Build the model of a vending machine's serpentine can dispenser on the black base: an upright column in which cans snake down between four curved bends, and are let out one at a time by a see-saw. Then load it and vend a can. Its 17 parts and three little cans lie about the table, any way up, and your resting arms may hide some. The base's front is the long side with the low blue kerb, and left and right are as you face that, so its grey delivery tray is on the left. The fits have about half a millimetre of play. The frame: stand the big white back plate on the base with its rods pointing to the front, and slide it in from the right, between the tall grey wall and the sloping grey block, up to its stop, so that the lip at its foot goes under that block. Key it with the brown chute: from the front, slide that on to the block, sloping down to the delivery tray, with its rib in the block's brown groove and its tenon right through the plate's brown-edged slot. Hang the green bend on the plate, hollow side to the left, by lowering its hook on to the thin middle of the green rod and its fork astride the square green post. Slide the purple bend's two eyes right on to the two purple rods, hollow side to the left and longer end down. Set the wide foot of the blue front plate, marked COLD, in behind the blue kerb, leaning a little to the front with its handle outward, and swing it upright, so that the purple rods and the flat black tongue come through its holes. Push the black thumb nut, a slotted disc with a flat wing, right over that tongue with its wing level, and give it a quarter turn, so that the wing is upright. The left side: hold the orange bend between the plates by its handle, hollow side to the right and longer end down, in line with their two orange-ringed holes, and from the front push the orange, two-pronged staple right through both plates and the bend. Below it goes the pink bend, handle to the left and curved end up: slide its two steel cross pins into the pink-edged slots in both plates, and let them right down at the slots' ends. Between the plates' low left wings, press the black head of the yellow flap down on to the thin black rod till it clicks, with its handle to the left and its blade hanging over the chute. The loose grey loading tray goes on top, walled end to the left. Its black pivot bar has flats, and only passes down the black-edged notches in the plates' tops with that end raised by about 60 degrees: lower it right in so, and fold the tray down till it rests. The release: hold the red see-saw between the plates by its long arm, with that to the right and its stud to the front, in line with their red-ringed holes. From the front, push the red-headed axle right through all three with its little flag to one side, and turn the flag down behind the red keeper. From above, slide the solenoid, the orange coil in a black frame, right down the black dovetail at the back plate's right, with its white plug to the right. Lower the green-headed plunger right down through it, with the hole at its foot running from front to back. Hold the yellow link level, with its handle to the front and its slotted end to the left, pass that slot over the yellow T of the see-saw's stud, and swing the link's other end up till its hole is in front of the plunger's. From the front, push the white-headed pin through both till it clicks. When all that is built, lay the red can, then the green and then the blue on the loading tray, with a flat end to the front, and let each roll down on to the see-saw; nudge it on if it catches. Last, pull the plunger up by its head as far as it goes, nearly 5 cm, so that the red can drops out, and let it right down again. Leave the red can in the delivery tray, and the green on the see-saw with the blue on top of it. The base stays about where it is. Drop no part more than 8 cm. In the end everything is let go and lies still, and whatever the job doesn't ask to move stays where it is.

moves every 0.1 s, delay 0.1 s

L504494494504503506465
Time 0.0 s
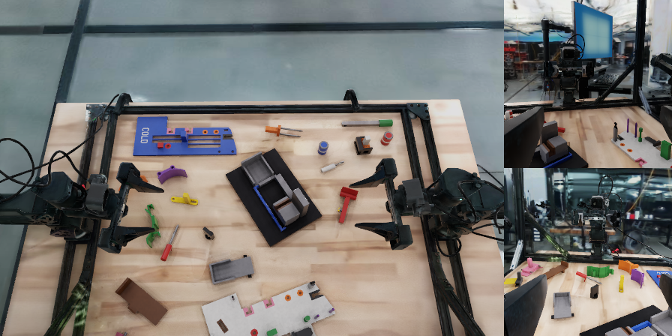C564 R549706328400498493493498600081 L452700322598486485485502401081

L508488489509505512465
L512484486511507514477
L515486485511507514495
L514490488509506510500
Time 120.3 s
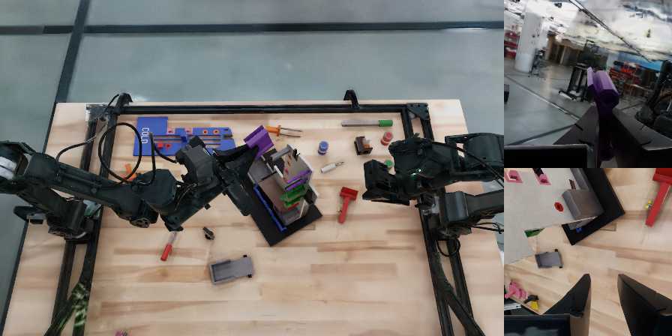C564 R561710329441581500581559495019 L502669343579481558553474419008

L504507487504501504494
L504507487504501504494
L504506489504500503494
L504508490503501503494
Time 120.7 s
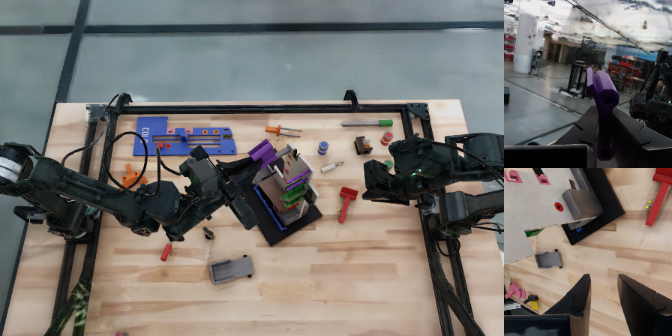C564 R561710329441581500581559495019 L504672338581483556553482417008

L503509491502501504494
L503511491502501504494
L503512490502502504494
L503511490502502504494
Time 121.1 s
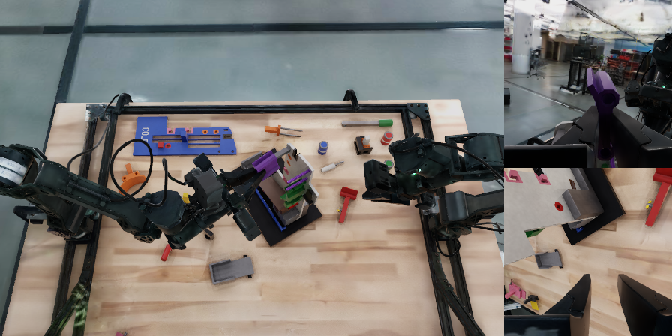C564 R561710329441581500581559495019 L505676334583485554552487416008

L503510490502502504494
L503511490502501504494
L503510492502501504494
L503510494501501503494
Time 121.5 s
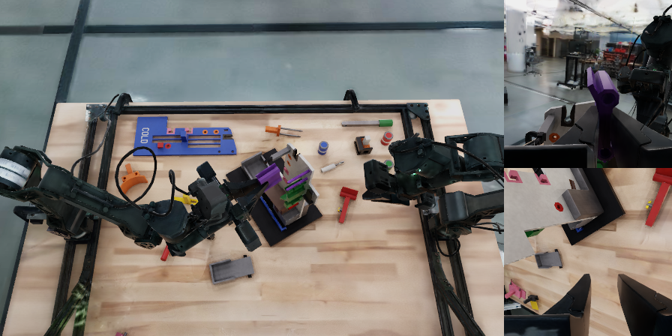C564 R561710329441581500581559495019 L506680330585488551551492414008

L502510496501501503494
L502510497500501503494
L502509497500501503494
L502509498501501503494
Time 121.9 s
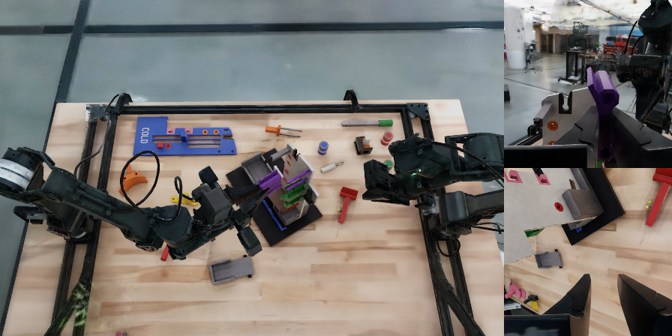C564 R561710329441581500581559495019 L507684329586492551551496414008

L501507498
L501507498500501502494
L501506499
L501506499500501502494
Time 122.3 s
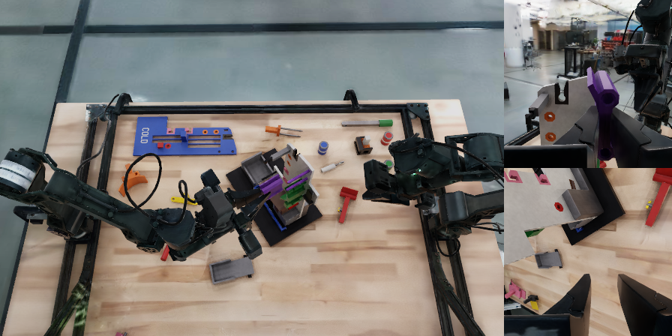C564 R561710329441581500581559495019 L508687328586494550550498413008

L501504499
L501504499
L501505500
L501505499500501501494
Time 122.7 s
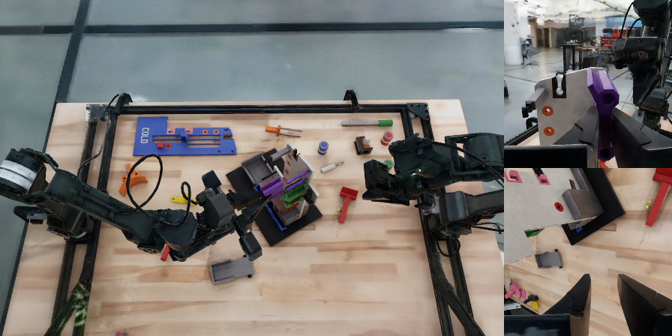C564 R561710329441581500581559495019 L508689328587495549549499413008

L501505500
L501506500500500502494
L500504500
L501504500499500501494
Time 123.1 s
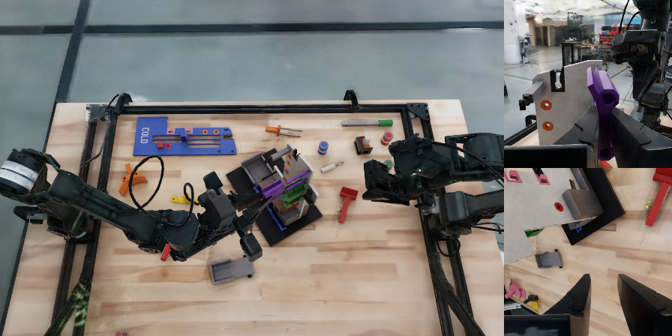C564 R561710329441581500581559495019 L508691328587497548548500413008

L501505500499501501494
L501505500500501502494
L500503500
hold
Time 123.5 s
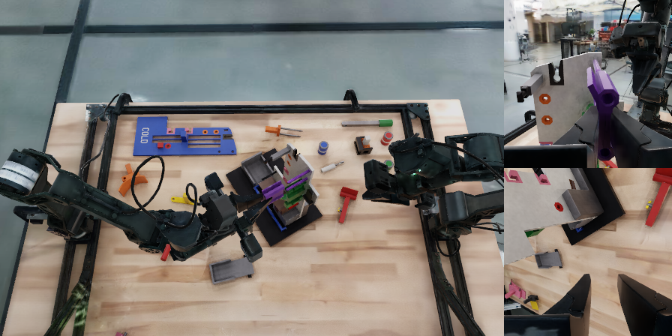C564 R561710329441581500581559495019 L509693328588499548548500412008

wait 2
L501499501
L503499502499500499494
L503498502
L503498502
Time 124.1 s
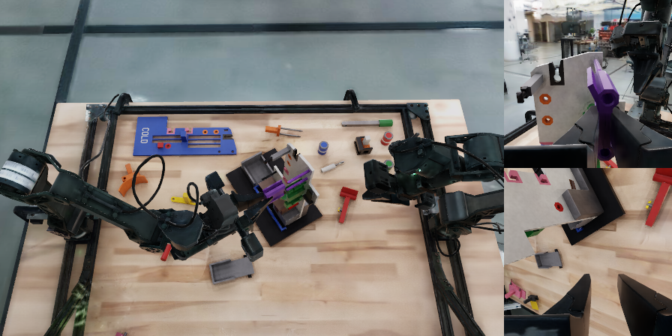C564 R561710329441581500581559495019 L509693328588499548548500412008

L504498503
L503498502
L503500501
L504500501
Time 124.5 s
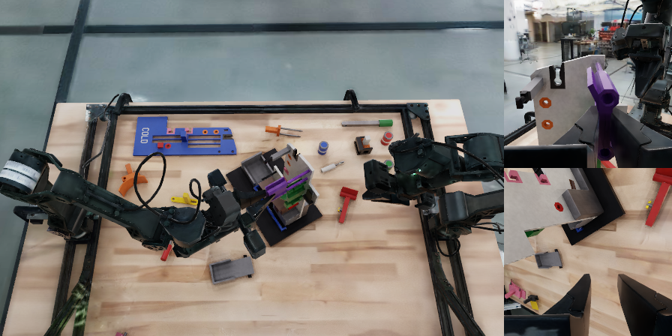C564 R561710329441581500581559495019 L510692329588499548548500412008

L504500502
L504499502
L504499502
L504500502
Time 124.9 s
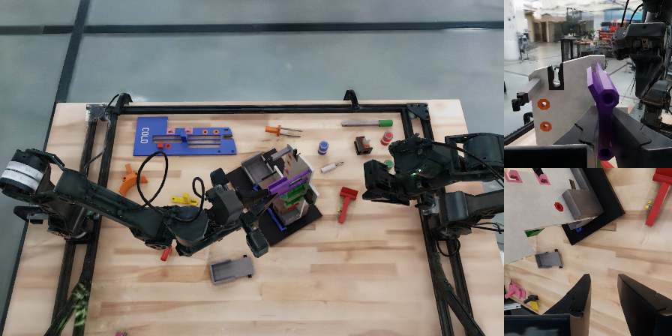C564 R561710329441581500581559495019 L512692330588499548548500412008

L504499502
L504500502
L505499502
L505500502
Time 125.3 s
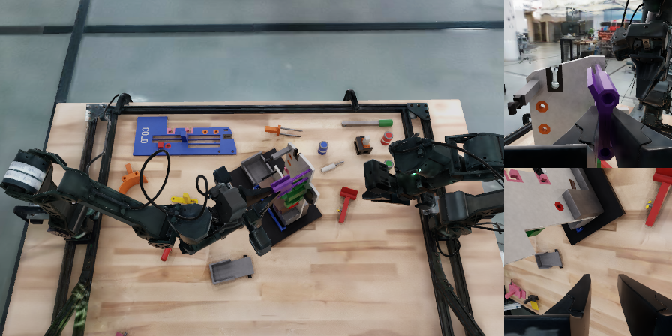C564 R561710329441581500581559495019 L513692331588499548548500412008

L503500502
L503499501
L504499501
L505499502
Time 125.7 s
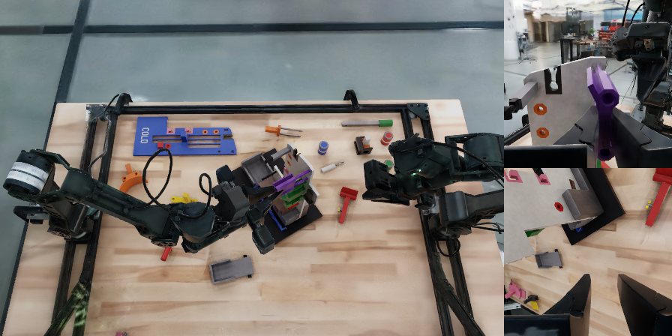C564 R561710329441581500581559495019 L514692332588499548548500412008

L505499502
L503500501
L503499502
L504500503
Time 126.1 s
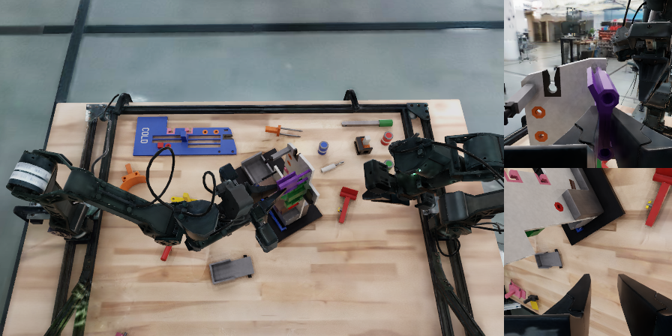C564 R561710329441581500581559495019 L516692333588499548548500412008

L504499503
L504499502
L503500501
L503500501
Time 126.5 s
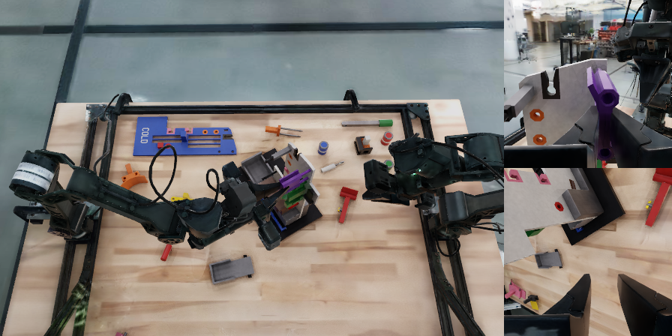C564 R561710329441581500581559495019 L517692333588499548548500412008

L504500502
L505500502
L505499503
L503499502
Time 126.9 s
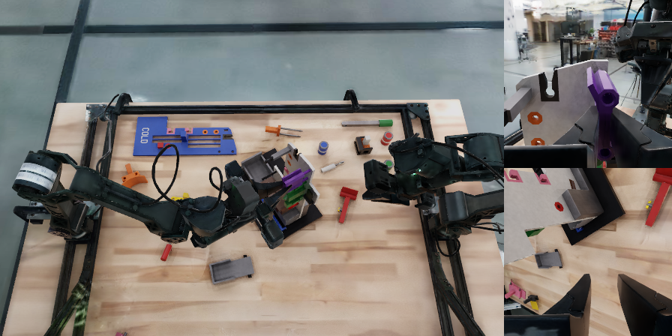C564 R561710329441581500581559495019 L519692334588499548548499412008

L503499502
L504500502
L505499502
L505500502
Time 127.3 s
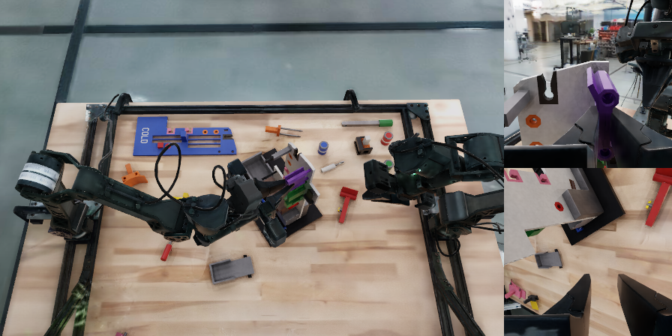C564 R561710329441581500581559495019 L520692335588499548548499412008

L503499502
L503500502
L503499501
L503500501
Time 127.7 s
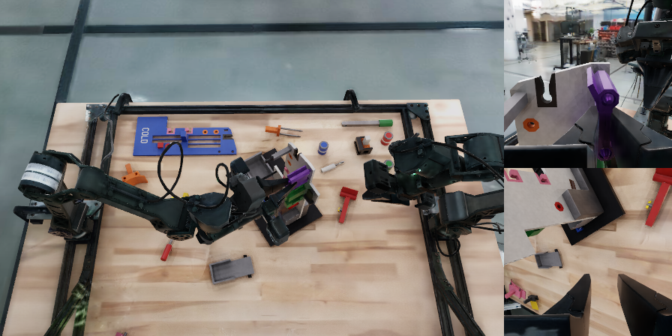C564 R561710329441581500581559495019 L521692336588499548548499412008

L503500501
L503500502
L504499502
L503500501
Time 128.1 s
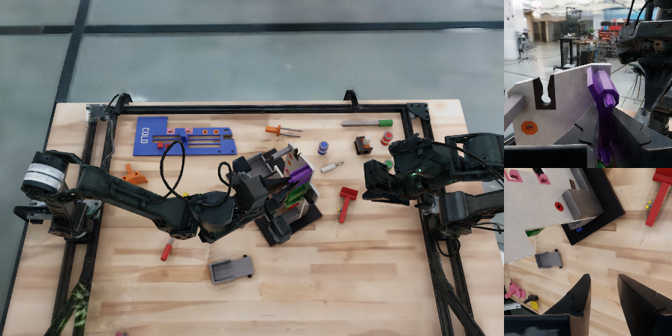C564 R561710329441581500581559495019 L522692336588499548548499412008

L500500500
L500500500
hold
hold
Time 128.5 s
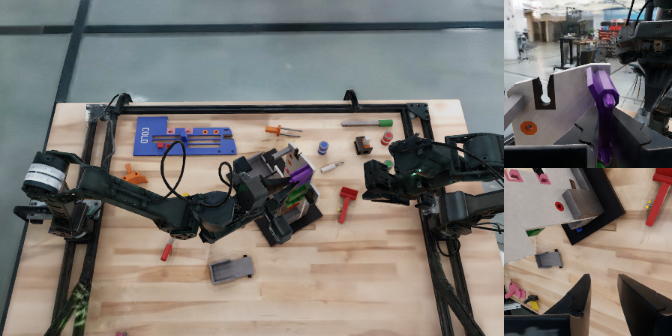C564 R561710329441581500581559495019 L523692336588499548548499412008

hold
L500500500500500500517
L500500500500500500517
L500500500500500500514
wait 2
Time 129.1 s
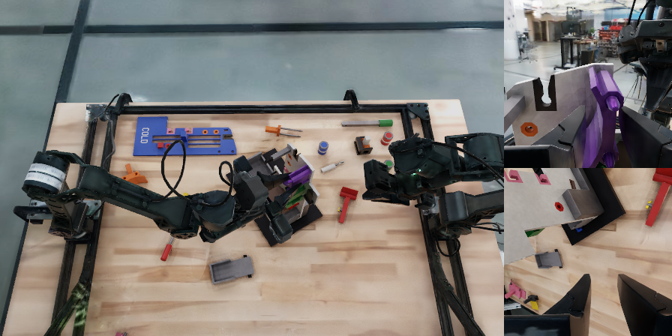C564 R561710329441581500581559495019 L523693337588499548548499412023

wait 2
L495500497
L490501493
L488501494
L488498495
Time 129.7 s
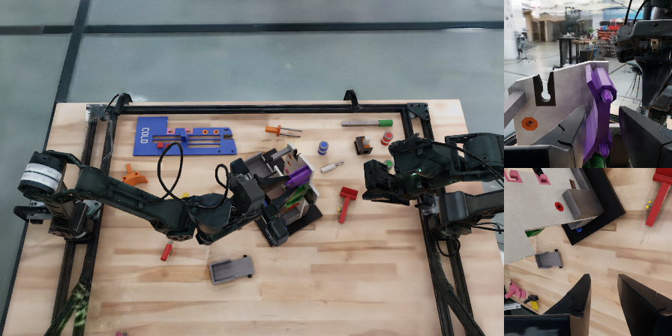C564 R561710329441581500581559495019 L520693335588499547547499412023

L488496494
L487495494499499499500
L487496493
L491498496
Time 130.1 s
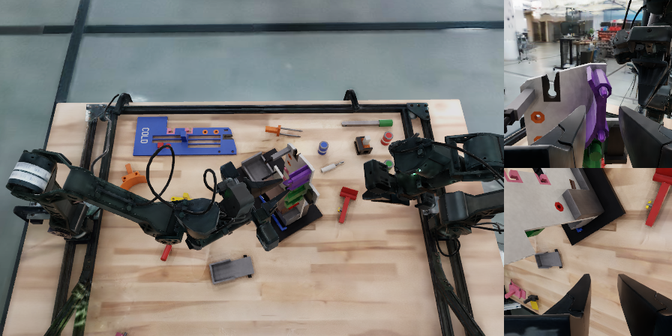C564 R561710329441581500581559495019 L516691332588499548548499412023

L496477502499500496519
L499457507498499493519
L501448517498498494511
L502453526500497498500
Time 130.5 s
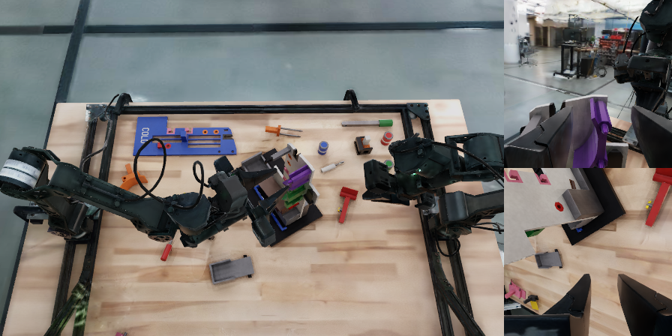C564 R561710329441581500581559495019 L514680334587494549549494413041

L502473524501497502500
L502490517501498504500
L502498514502498505500
L502498514502499505500
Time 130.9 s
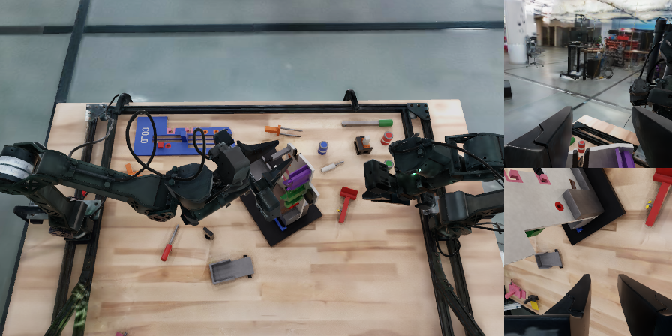C564 R561710329441581500581559495019 L515670342585496552552495415041

L502498515502499504500
L502498514502498504500
L501498513502498504500
L501501514502498505500
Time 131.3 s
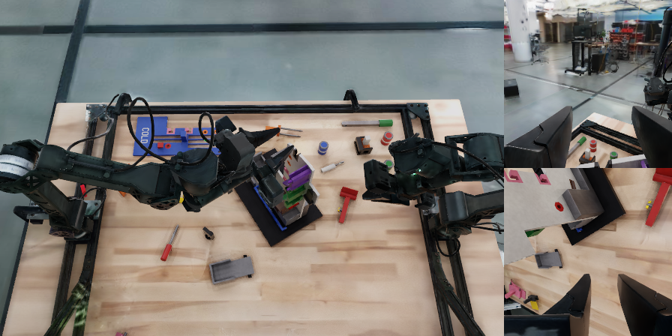C564 R561710329441581500581559495019 L516669348584499554554500416041

L501503514501499506500
L500504515501499507500
L500504514501499506500
L501504514502499506500
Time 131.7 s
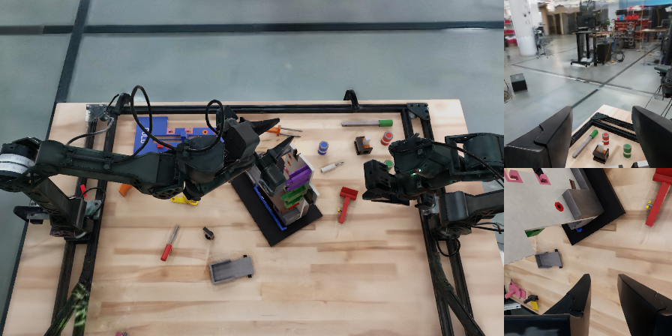C564 R561710329441581500581559495019 L516670354583506555555506417041

L500504515502499506500
L500503511501499505500
L499503510501499504500
L499505511501499505500
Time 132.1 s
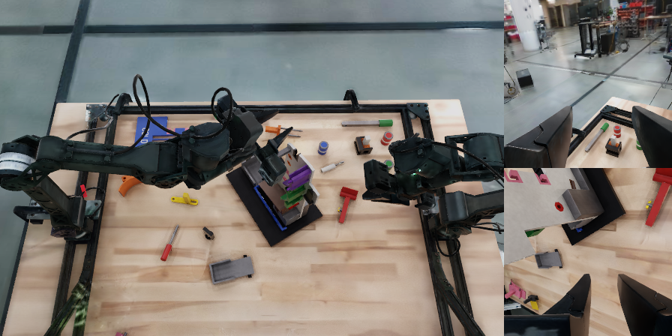C564 R561710329441581500581559495019 L515672359582511557555511418041

L498506514501499506500
L498506514501499507500
L498506515501499507500
L498505514501499506500
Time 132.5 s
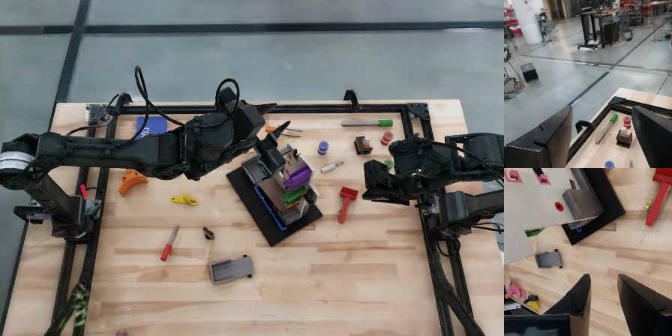C564 R561710329441581500581559495019 L514674364580516558556517419041

L499504509500499504500
L498504508500500504500
L497507510500500506500
L496509513501499507500
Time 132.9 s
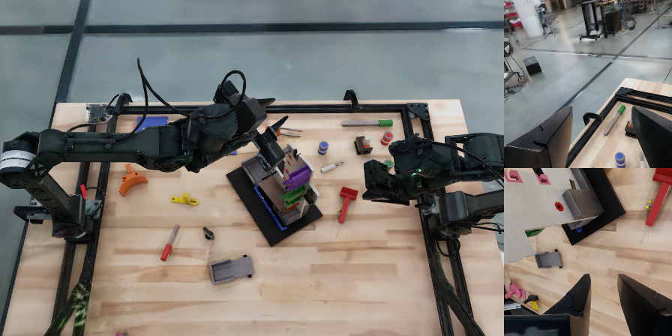C564 R561710329441581500581559495019 L513676369578522558555520419041

L496507513500499507500
L496508513500500507500
L496508512500500506500
L496509511500500506500
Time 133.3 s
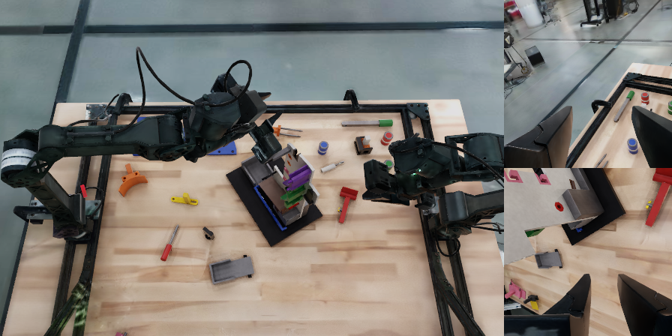C564 R561710329441581500581559495019 L511679374575529559553525419041

L496511510500500507500
L495510510500500508500
L495511510500500508500
L495511510500500507500
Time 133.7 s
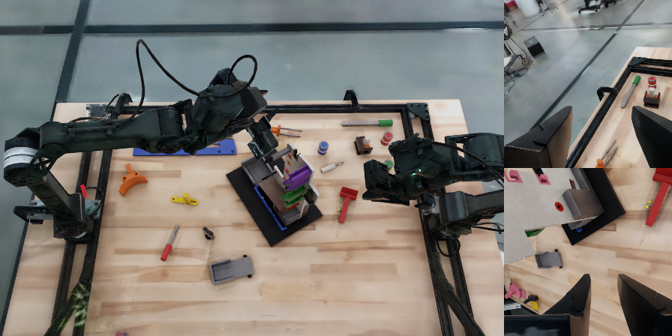C564 R561710329441581500581559495019 L509683378572537559550530419041

L496509508500500506500
L496510506500500506500
L495511506500500507500
L495512506500501507500
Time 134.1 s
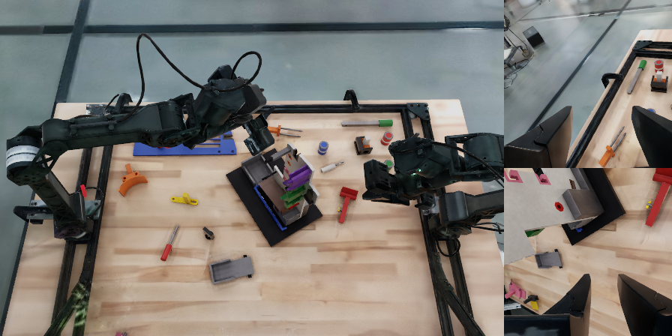C564 R561710329441581500581559495019 L507687381569543559548534419041

L496511506499501506500
L496510506499500506500
L496510505500500506500
L497507503500500504500
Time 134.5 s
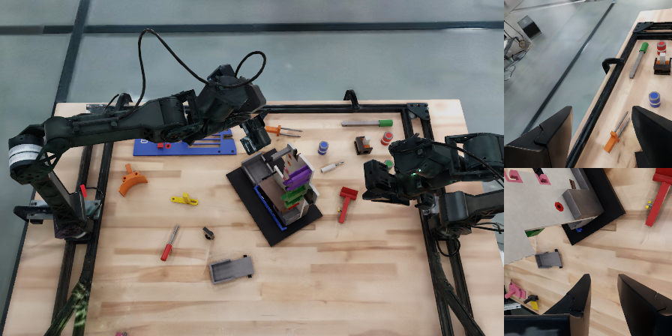C564 R561710329441581500581559495019 L505692383566549557544537418041

L497506502500500503500
L498507502500501504500
L498508502500501504500
L498507502500500503500
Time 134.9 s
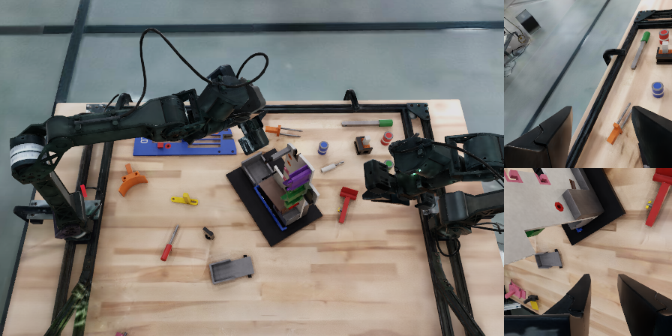C564 R561710329441581500581559495019 L504694384563552557542539418041

L498506501499500503500
L498506501499500503500
L498506501500501503500
L499505501500501503500
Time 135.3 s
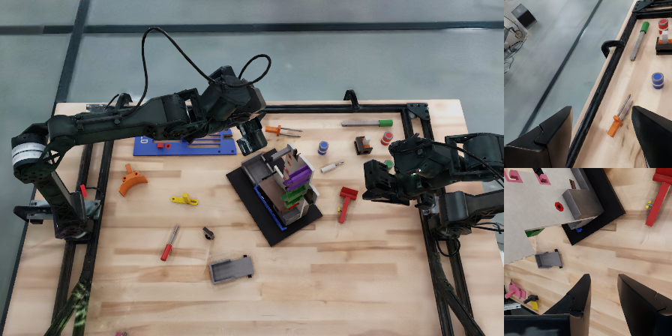C564 R561710329441581500581559495019 L503696384562555556540540417041

L498505501
L498505501500500502500
L498506502500500503500
L498505501500500503500
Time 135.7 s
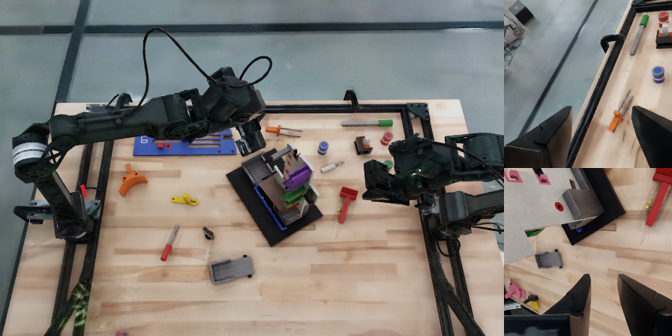C564 R561710329441581500581559495019 L502698384560557556538540417041

L498505502500500503500
L499505501
L499504501500500502500
L500502500
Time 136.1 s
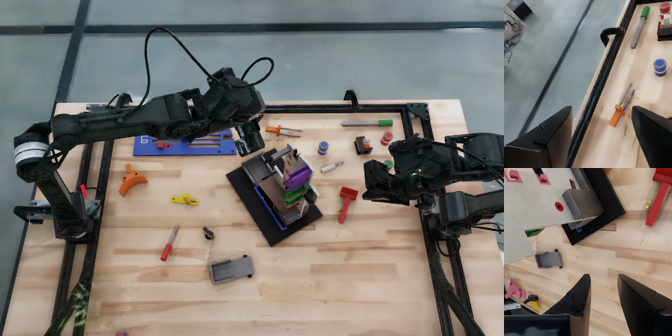C564 R561710329441581500581559495019 L501700385558559555537541417041

hold
hold
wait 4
L498505503500500503500
L492518509498501509500
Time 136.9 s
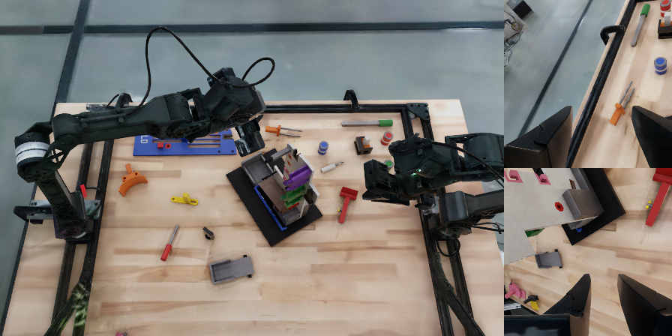C564 R561710329441581500581559495019 L501701385557560555536542417041

L483533518496501518500
L472548525494501526500
L461557527491501531500
L451561526486502534500
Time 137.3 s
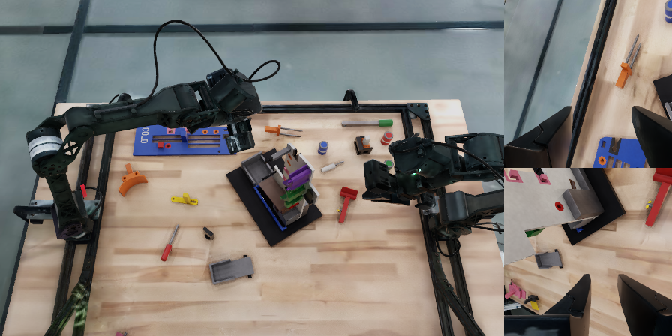C564 R561710329441581500581559495019 L492715392539577550523544413041

L443558522482502534500
L439552514479502532500
L439544508477502529500
L443534502476502525500
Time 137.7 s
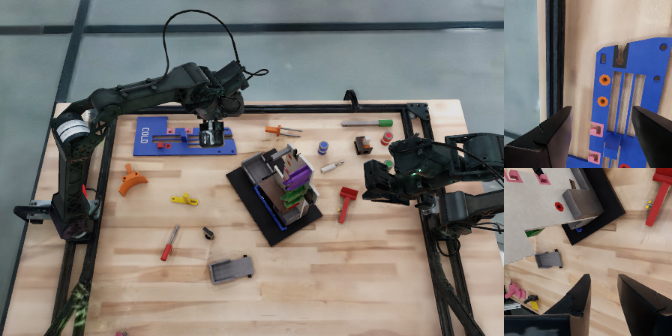C564 R561710329441581500581559495019 L468738399500597526504526403042

L452524498478501519500
L463515496483501514500
L478508497489500508500
L492503498495500503500
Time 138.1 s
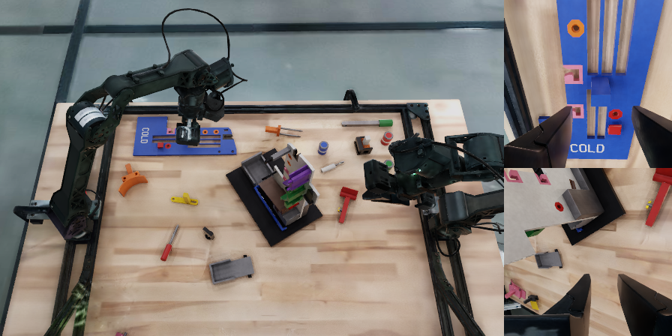C564 R561710329441581500581559495019 L449746397477597499500499400042

hold
hold
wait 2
L499505500
L499509500
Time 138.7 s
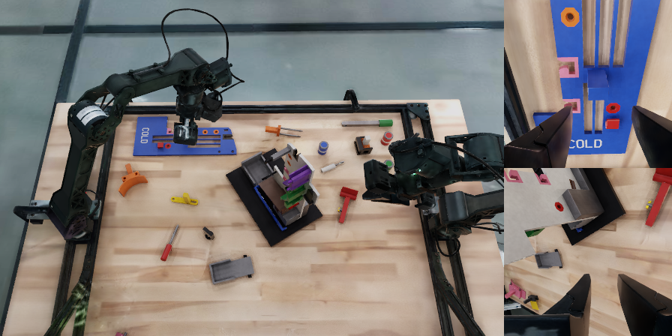C564 R561710329441581500581559495019 L448747397475597496500496400042

L498511500
L498510500
L499509500
L499508500
